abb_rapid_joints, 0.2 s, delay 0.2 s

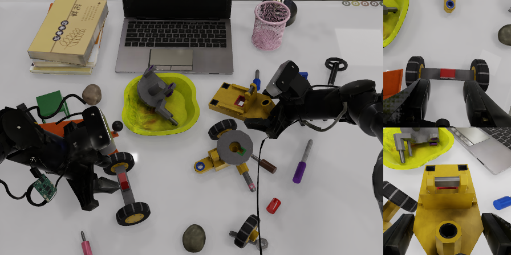R joints -7 127 -90 66 48 -103, 508 -191 59, 41 67 -62, 85 -52 -1, 74. L joints -16 101 -67 -32 51 71, 330 110 106, 17 -48 -86, -94 -33 -1, 36. Camera 6 -37 726, 56 -1 -83, -1 -100 0
T_ROB_R: MoveAbsJ [-7.5,126.5,-89.7,65.9,48.5,-103.1], vmax, fine, tool0;
T_ROB_R: g_MoveTo 74.0;
T_ROB_L: MoveAbsJ [-16.3,101.0,-67.3,-32.2,51.2,71.1], vmax, fine, tool0;
T_ROB_L: g_MoveTo 36.1;

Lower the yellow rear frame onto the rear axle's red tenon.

T_ROB_R: MoveAbsJ [-7.7,126.6,-89.6,65.9,48.4,-102.8], vmax, fine, tool0;
T_ROB_R: g_MoveTo 32.8;
T_ROB_L: g_MoveTo 37.2;
